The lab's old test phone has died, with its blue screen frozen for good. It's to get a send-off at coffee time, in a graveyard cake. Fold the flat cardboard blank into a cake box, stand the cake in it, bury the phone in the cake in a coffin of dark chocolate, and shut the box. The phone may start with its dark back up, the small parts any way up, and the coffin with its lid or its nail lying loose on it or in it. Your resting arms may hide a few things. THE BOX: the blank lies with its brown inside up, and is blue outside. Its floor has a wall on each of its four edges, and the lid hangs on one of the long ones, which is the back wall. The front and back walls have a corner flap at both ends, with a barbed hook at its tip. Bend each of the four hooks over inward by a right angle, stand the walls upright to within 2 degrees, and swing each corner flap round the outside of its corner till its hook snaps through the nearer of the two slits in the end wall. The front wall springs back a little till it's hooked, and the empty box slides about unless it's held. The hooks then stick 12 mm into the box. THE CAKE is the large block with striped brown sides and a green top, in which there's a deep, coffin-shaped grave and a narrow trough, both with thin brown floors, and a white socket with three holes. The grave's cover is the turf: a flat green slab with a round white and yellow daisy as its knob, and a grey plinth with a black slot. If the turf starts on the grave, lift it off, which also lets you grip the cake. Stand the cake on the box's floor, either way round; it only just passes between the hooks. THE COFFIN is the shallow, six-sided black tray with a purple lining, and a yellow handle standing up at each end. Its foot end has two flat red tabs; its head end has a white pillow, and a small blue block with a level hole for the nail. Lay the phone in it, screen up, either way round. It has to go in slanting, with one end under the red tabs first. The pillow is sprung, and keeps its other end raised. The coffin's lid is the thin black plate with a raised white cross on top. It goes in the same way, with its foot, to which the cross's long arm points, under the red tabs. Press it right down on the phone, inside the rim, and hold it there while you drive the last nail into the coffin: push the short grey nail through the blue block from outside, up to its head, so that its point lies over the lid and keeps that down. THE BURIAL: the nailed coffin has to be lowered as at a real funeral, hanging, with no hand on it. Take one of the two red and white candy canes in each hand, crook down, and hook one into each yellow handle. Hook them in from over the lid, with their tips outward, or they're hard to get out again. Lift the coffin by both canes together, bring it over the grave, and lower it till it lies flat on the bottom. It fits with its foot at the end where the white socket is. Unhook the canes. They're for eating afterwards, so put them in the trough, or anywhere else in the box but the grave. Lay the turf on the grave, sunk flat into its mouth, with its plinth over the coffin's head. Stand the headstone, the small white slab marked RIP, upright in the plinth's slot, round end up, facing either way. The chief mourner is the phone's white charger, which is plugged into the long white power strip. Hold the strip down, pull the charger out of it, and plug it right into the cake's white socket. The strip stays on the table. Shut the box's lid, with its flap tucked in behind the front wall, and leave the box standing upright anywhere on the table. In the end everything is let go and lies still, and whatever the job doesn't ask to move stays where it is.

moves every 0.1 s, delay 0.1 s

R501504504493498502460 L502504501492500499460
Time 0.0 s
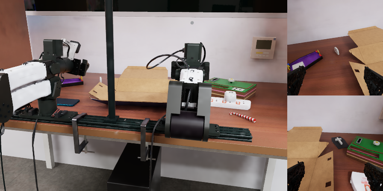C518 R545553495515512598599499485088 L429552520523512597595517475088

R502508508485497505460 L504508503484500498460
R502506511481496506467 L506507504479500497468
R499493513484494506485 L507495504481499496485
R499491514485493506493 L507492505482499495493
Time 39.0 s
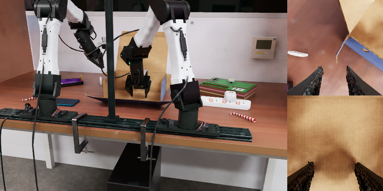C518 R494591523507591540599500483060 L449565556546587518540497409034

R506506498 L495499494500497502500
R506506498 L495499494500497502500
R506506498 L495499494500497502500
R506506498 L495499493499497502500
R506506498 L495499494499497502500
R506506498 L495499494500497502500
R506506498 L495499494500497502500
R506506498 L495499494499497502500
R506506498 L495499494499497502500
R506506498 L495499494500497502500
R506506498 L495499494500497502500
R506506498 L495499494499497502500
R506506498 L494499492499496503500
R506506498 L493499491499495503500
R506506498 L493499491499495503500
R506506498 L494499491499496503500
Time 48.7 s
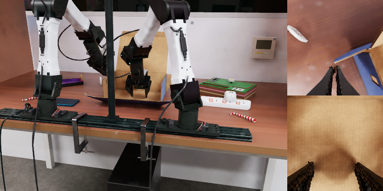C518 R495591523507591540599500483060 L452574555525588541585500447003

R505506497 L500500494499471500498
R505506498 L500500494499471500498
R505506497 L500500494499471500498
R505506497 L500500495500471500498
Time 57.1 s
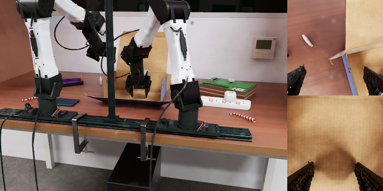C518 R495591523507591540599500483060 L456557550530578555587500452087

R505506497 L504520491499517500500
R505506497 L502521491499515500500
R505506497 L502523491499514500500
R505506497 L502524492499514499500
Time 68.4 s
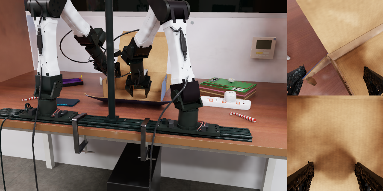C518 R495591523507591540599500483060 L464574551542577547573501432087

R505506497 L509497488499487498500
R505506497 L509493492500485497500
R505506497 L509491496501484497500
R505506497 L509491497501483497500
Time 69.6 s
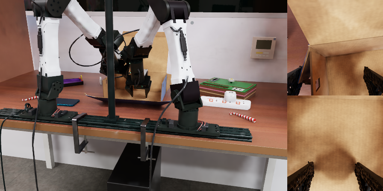C518 R495591523507591540599500483060 L470575547521578559594501465087

R505506497 L503492505
R505506497 L503492505
R505506497 L503492505
R505506497 L503492504
R505506497 L503492504
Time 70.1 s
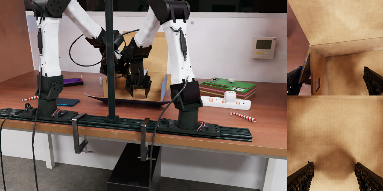C518 R495591523507591540599500483060 L470575547521578559594501466087

R505506497 L503493504
R505506497 L504493504
R505506497 L504493504
R505506497 L504493504
R505506497 L504493504
R505506497 L504493503
R505506497 L504493503
R505506497 L503494502
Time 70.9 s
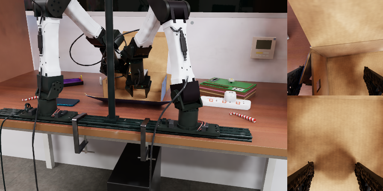C518 R495591523507591540599500483060 L470574548520578559594501466087

R505506497 L503495502
R505506497 L503495502
R505506497 L503495502
R505506497 L503495502
R505506497 L503495502
R505506497 L502496501
R505506497
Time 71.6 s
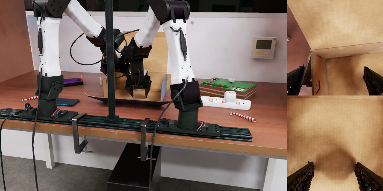C518 R495591523507591540599500483060 L471573548521577560594501466087

R505506497
R505506497
R505506497 L496498502500498500460
R505506497 L492497505501495500460
R504506497 L494497504501496499466
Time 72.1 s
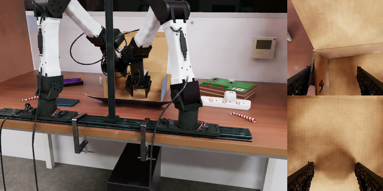C518 R495591523507591540599499483060 L469573549518577561595503468057

R504506497 L497497503500496498484
R503506497 L497497503500496498492
R503505497 L498497503499496497500
R503506497 L496496504500496498500
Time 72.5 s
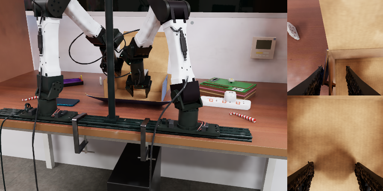C518 R495591523508591540598499483060 L467573550514577562596504474033

R503505497 L494496505500495498500
R503505497 L493496507500495499500
R503505497 L493497506501495499500
R503505498 L495497505501497499500
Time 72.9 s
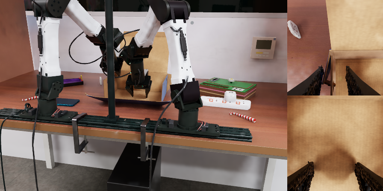C518 R495591523508591540598499483060 L466572550512577562597504477033

R503505498 L496498505
R503505497 L496498505
R503505497 L497498504
R503505497 L497498504
R503505497 L497498504
R503505497 L496498504
R503505498 L496498505
R503505497 L497498504
R503506497 L497498504
R503505497 L497498504
R503506497 L497498504
R503506497 L497498504
R503505497 L497498504501498499495
R503506497 L497498504501498499495
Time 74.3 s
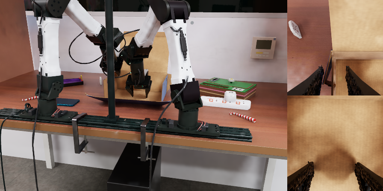C518 R495591523508591540598499483060 L466572551512577562597503477031

R503506497 L498499503501499499494
R503506497 L499499502500499499494
R503506497 L500499502500500499494
R503506497 L501499501500500499494
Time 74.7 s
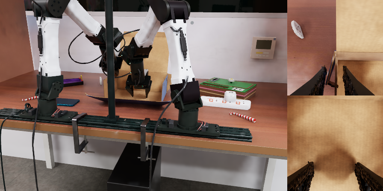C518 R495591523508591540598499482060 L465572551511577563598504479023

R503506497 L502499501500500499494
R503506497 L502499501500500499494
R502505497 L502499501500500499494
R503506497 L502500501500501499494
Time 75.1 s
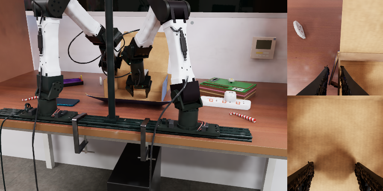C518 R495591523508591540598499482060 L464572552510577563598504480016

R502505497 L502500501500501499495
R502505497 L502500501500501499495
R502505497 L502500501500501499507
R502505497 L502500501
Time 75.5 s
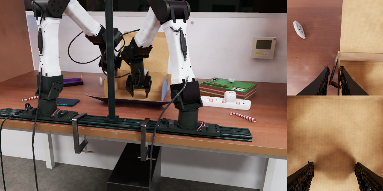C518 R495591523508591540598499482060 L464572552510577563598504480016

R502505497 L502500500
R502505497 L502500500
R502505497
R502505497
R502505497
R502505497
R502505497
R502505497
R502505497
R502505497
R502505497
R502505497
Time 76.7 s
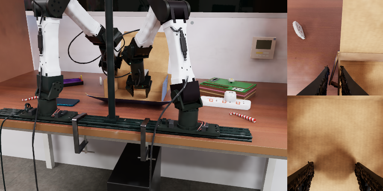C518 R495591523508591540598499482060 L464572552510577563598504480016

R502505497
R504492496499500499471
R506479495500500499471
R507466495501500500485 L498500500
R505454500504500501500 L496500500
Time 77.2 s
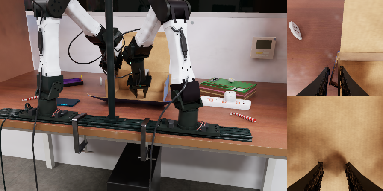C518 R497591520510593536598496482032 L465572552513577563598501478015

R501442506508499504500 L496500500
R497432511512499506500 L496500500
R499428511513498506500 L496500500
R501428508513498506500 L496500500
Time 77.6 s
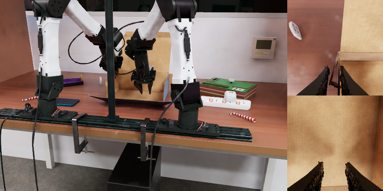C518 R503583515514594531598492481031 L465572552513577563598501478015

R506428505511500506500 L496500500
R509428504511501507500 L496500500
R508429511509507511500 L496500500
R507432516506512515500 L497500500
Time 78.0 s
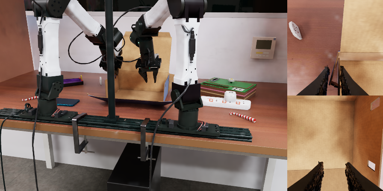C518 R508569512514594530597492478031 L465572552513577563598501478015

R504441521505516517500 L496500500
R503450522504519519500 L496500500
R501461520502520518500 L497500500
R501468520500520518500 L497500500
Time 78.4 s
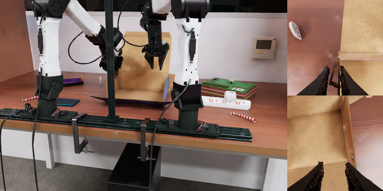C518 R514556515509596525592501461031 L465572552513577563598501478015

R501471520500521518500 L497500500
R502471520501521518500 L497500500
R502473520501521518500 L496500500
R502474519501521517500 L497500500
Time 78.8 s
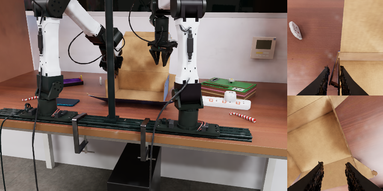C518 R519553519500599514578509438031 L465572552513577563598501478015

R502476519501521517500 L497500500
R502477519500521517500 L497500500
R503479520500521517500 L498500500
R503480520500521516500 L498500500
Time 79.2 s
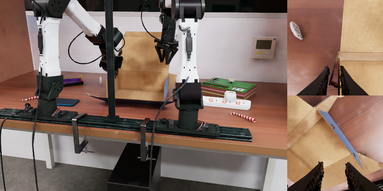C518 R524552524490599508560513421031 L465572552512577563598502479015

R503482519500521516500 L498500500
R503482519500522516500 L498500500
R504483520500522516500 L498500500
R504484520500522516500
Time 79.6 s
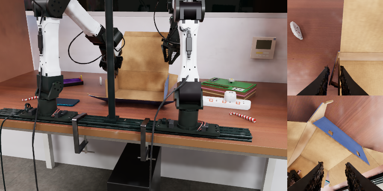C518 R528552527479598504538512408031 L465572552512577563598502479015

R504486520500521515500
R504488520500521515500
R504489520499521515500
R505490520499522515500
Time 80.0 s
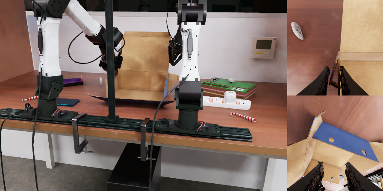C518 R532555531468595503518509402031 L465572552512577563598502479015

R505492520499522515500
R505493521499522515500
R505496521499521514500
R504497522501519512500
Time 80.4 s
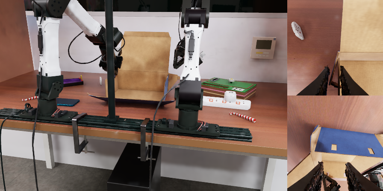C518 R537560534456590502491498400031 L465572552511577563598502479015

R502495520502516510500
R500494516502513509500
R499495512501510508500
R498496510501508507500
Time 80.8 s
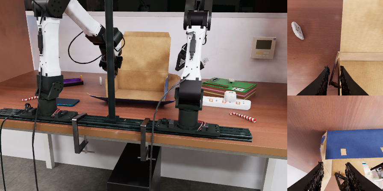C518 R540562538450587507478496403031 L465572552511577563598502479015

R498497509502507506500
R498496509502506505500
R499495509502506505500
R499496510502506505500
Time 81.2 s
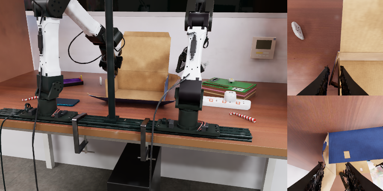C518 R541565539447584509471491405031 L465572552511577563598502479015

R498494509503505504500
R497492507503503503500
R496489506503502503500
R496489506504501502500
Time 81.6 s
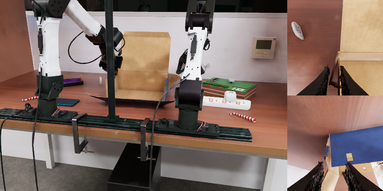C518 R541567539446583509468490406031 L465572552511577563598502479015

R496489507504501502500
R496488507504501501500
R496488506504501501500
R496488507504500501500
R497488506505500501500
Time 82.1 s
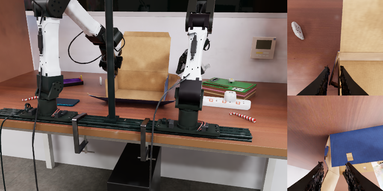C518 R541567539445583509467489406031 L465572552511577563598503479015

R497488508505500501500
R496488507505500501500
R497488507505500501500
R497488507505500501500
R496487507505500501500
R496484508506500502500
R495481509507500502500
R495482510507500502500
R496482510507500501500
R497485508506500501500
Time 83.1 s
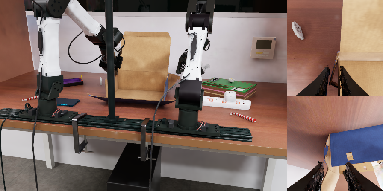C518 R541567539445583510467489406031 L465572552511577563598503479015

R498488507505500500500
R498489506504500500500
R498489506504500500500
R498488507505500500500
R498488507505500500500
R498488507505500500500
R498488507505500500500
R498488507505500500500
R498488506505500500500
R498488506505500500500
R498489506504500500500
R498489506504500500500
R498489506504500500500
R498489506505500500500
R498489506505500500500
R498489505504500500500
R497489504503500501500
R497489505504500501500
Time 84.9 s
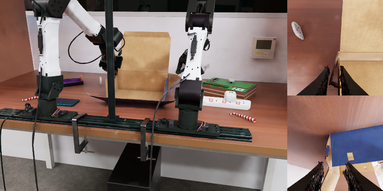C518 R541567540445583510467490406031 L465572552511577563598503479015

R498489506504500500500
R497486506505500500500
R497483507506500500500
R497483507505500500500
R497483507505500501500
R497486506505500500500
R498490505504500500500
R498490504503500500500
R498490504503500500500
R498490504504500500500
R498490505504500500500
R498490503503500500500
R498490503503500500500
R498490504503500500500
R498490504503500500500
R498490504504500500500
R498490505504500500500
R498490504503500500500
R498490504503500500500
R498490504503500500500
R498490504504500500500
R495494507504500500500
R492499508503501500500
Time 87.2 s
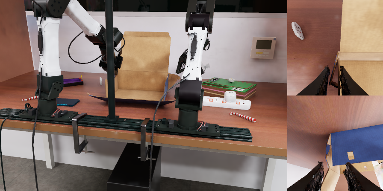C518 R541566540445583511467490406031 L465572552511577563598503479015

R489503508
R487507506
R485507505
R485507505500500502500
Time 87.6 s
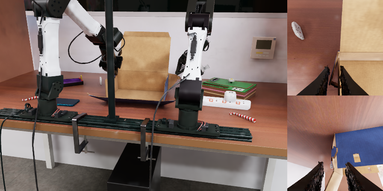C518 R541568543445583514465493406031 L465572552511577563598503479015

R487507504
R489505502
R489504502
R488504503500500501500
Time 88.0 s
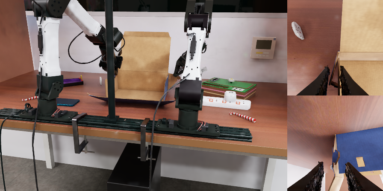C518 R539571544445583514465492407031 L465572552511577563598503479015

R487505504
R487505503
R490503502
R492501501
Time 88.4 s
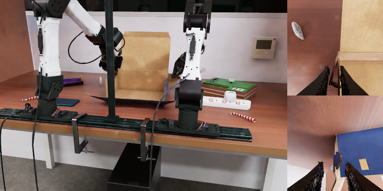C518 R537573545445583514464492407031 L465572552511577563598503479015

R493500501
R493500501
R493499501
R493499501
R493499501
R493499501
R493499501
R494499501
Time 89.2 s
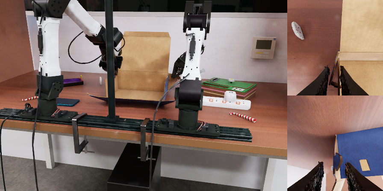C518 R537573545445583514464492407031 L465572552511577563598503479015

R496500500
hold
hold
hold
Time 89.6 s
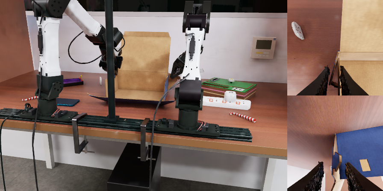C518 R535573545445582514465492407031 L465572552511577563598503479015

hold
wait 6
R500499500500501500470 L500500500500500500515
R500498500501501500470 L500500500500500500515
R500498500500501500491 L500500500500500500508
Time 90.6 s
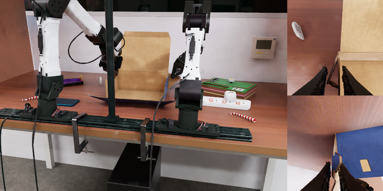C518 R535573545444582514464492407002 L465572552511577563598503479029

R500498500
R501498500
R501498500
R501498500
R501498500
R501498500
R500498500
R500499498504500499499
R500501495508500499499
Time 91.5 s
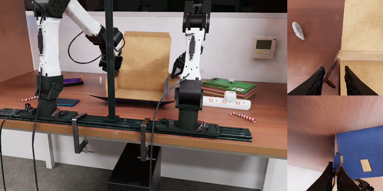C518 R535573545444582514464492407002 L464572552511577563598503480029

R499501494508499499499
R499503494509498498499
R499504493510498497499
R499504493509497497499
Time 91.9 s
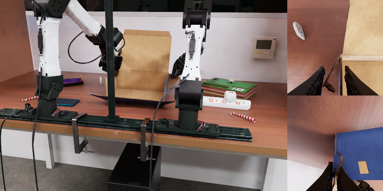C518 R535573544445580523461499408003 L464572552510577563598504480029

R500504494506496497498
R501505496504495496498
R502506497503495495498
R503506497503494495498
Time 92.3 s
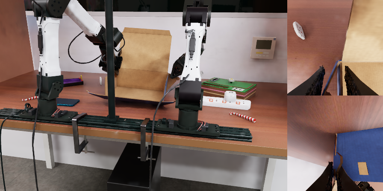C518 R534573543444579527459502409003 L464572552510577563598504480029

R503506497503494495498
R503506497503494495498
R503506497503494495498
R503506497503494495498
R503506497503494495498
R502506497503494495498
R502505497503494495498
R502505497503494495498
R502505498503494495498
R502505498503494495498
R502505498503494495498
R502505498503494495498
R502505498503494495498
R502505498503494495498
R502505498503494495498
R500504498503494493498
R499503498503494491498
R498503498502494489498
R497502499502494487498
R498503499501495489498
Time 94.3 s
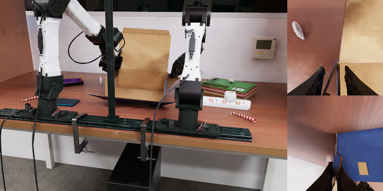C518 R533573543446580527460503408003 L464572552511577563598503479030

R501504499501496490498
R504504499501496491498
R504504499501496491498
R504504499502496491498
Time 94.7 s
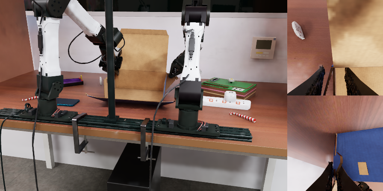C518 R532572543447580526460504408003 L464572552511577563598503480030

R504504499502496491498
R504505499501496491498
R504505499501496491498
R504504499502496491498
R504504499502496491498
R504504499501496491498
R504504499501496491498
R504504499502496491498
R504504499502496491498 L499499497500498500500
R504504499501496491498 L498499494500497500500
R504505499501496491498 L497498492500495501500
R504504499502496491498 L497497489500494501500
R504504499502496492498 L497497490501495500500
R505504500502496492498 L499496492501497499500
R505504500502496492498 L500496493
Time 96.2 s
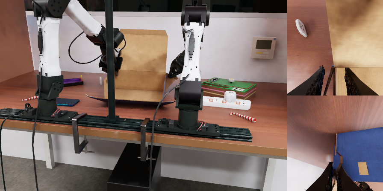C518 R532573542447581526461503408003 L463572551507577564598506483030

R506504500502496492498 L501496494
R506504500502496492498 L501496494
R506504500502496492498 L501496494
R506504500502496492498 L501496494
R506504500502496492498 L501496495
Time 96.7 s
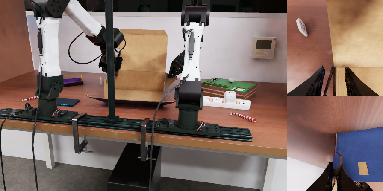C518 R532573542447581525461503408003 L463572550506577564599505484030

R506504500502497492498 L501496497
R507504501502497492498 L502497498
R507504501502497492498 L502497500
R507504501502497492498 L502497500
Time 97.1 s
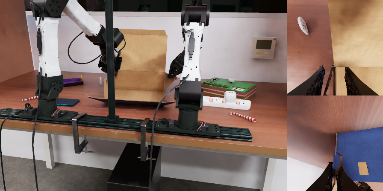C518 R531573542447581525462503408003 L463572549506577564599505485030

R507504501502498492498 L502497500
R507504501502498492498 L502497500
R507504500502498492498 L502497500
R507504501502498492498 L502497500
R507504500502498492498 L502497500
R507504501501498492498 L502498500
R507504501501498492498 L502499501
R507504501502498493498
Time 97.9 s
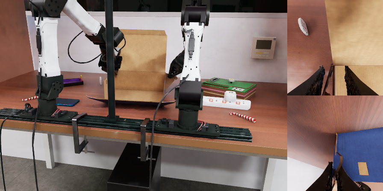C518 R531573542448581525462504408003 L463570549507576565599504484030

R507504501502498493498 L499503501
R507504501501498493498 L499503501
R507504501501498493498 L498503499499499500500
R507504501502498493498 L497504496499498500500
R507504501502498494498 L497504496
R507504501502498494498 L496505494499497501500
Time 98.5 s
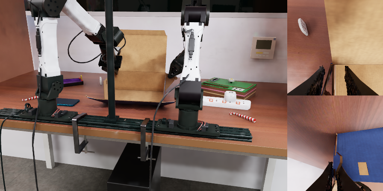C518 R531573542448581525462504408003 L464570549507576565599504485030

R507504501502498494498 L496507492498496501500
R507504501502498494498 L496507493498497501500
R507503501502498494498 L497507495
R508503501502498494498 L497508496
